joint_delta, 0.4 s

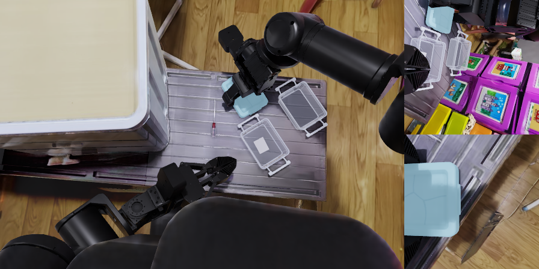R joints -75 -14 97 -64 -121 65 -40, 427 -55 4, 0 -1 -100, 57 -82 1, 90. L joints 41 38 -24 -143 10 19 -11, 212 -16 142, 51 -79 -34, -80 -58 17, 0. Camera 146 43 832, 19 2 -98, 8 -100 0

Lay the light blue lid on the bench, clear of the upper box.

R507508505514519495520493
